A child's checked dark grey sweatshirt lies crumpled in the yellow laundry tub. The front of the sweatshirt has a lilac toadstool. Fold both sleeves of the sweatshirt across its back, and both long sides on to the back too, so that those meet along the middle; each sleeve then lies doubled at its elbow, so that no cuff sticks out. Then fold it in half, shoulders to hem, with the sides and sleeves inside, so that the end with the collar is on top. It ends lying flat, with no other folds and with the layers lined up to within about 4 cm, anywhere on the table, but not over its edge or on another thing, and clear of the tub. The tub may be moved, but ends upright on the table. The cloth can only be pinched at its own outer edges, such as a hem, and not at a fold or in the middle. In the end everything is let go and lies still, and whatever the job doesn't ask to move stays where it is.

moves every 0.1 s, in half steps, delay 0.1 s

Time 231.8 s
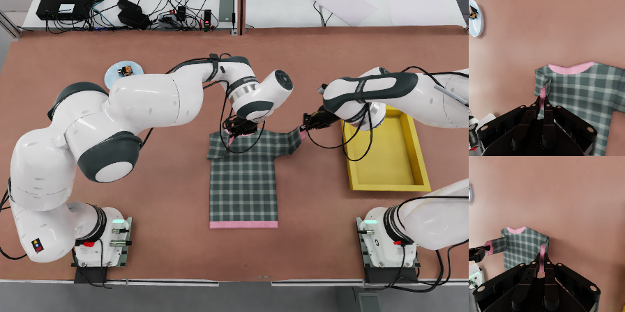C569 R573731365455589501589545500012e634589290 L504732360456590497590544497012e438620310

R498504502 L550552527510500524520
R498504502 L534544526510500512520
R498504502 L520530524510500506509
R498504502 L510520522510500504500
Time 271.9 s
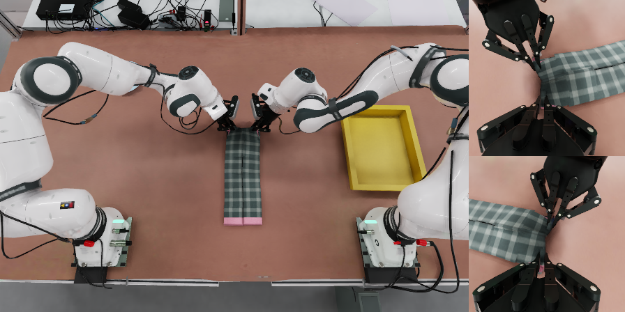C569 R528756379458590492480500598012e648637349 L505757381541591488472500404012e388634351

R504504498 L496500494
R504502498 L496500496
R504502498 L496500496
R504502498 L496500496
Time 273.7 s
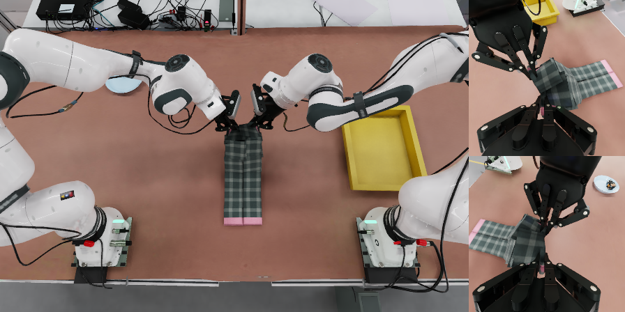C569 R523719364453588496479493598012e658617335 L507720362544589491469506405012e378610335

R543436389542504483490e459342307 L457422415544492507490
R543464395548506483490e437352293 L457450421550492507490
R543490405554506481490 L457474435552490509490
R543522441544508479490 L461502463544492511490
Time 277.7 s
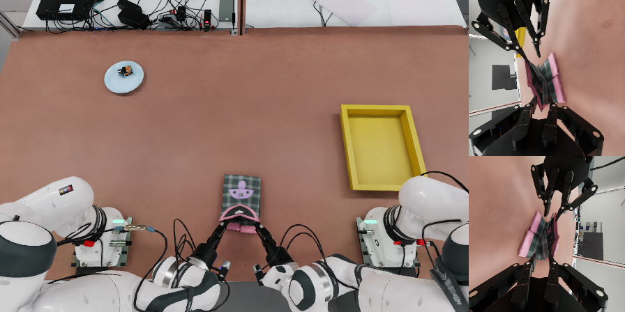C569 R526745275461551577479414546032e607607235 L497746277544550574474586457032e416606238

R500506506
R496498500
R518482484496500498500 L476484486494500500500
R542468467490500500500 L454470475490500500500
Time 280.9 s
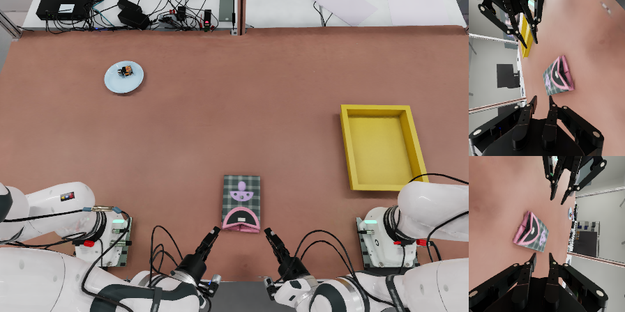C569 R532724267462551578477414545032e621594249 L490724269543551574474586457032e402592255

R498504502 L506502498
L506500498
L506500496
L504500498
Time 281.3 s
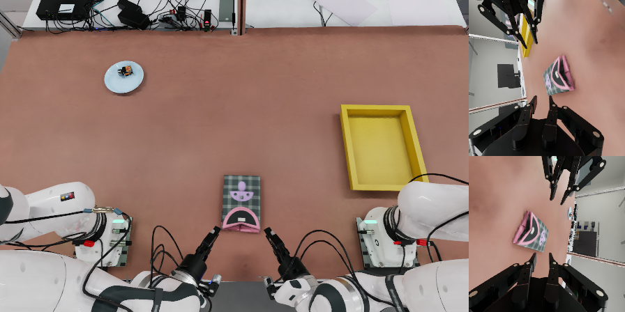C569 R533724268462550578477413545032e621594248 L490724269543550575474587457032e402593254

R496500498
R496500496
R496500496
R498500496
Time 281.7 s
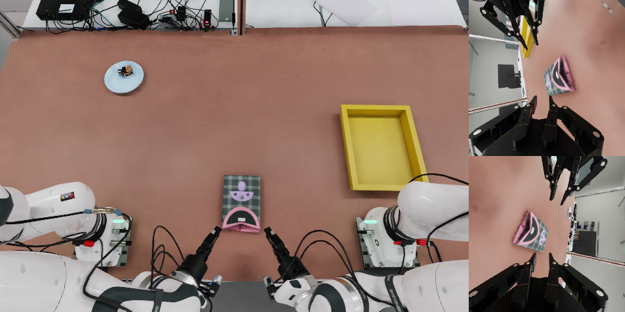C569 R532724268462550578477413544032e621594248 L491724269544550575474587458032e402593254

hold
hold
hold
hold
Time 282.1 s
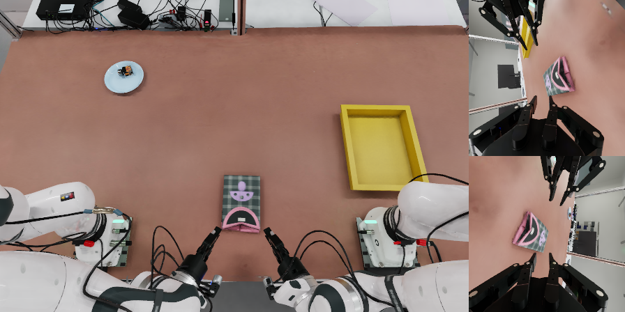C569 R532724267462550578477413545032e621594248 L491724269544550575474587457032e402593254

hold
hold
hold
hold
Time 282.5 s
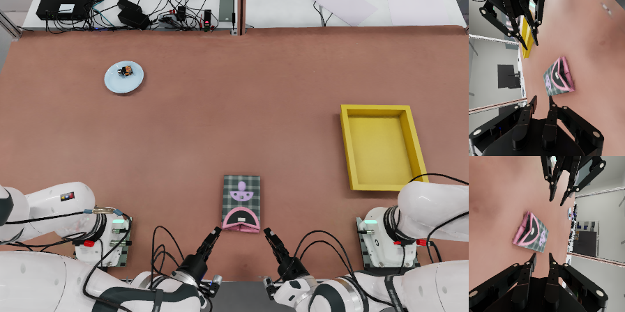C569 R532724267462550578477413545032e621594248 L491724269544550575474587457032e402593254

hold
hold
hold
hold
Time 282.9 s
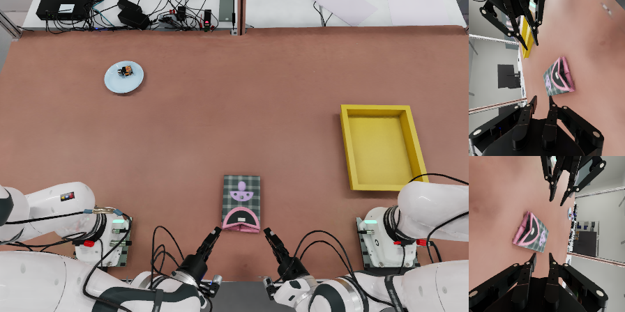C569 R532724267462550578477413545032e621594248 L491724269544550575474587457032e402593254

done
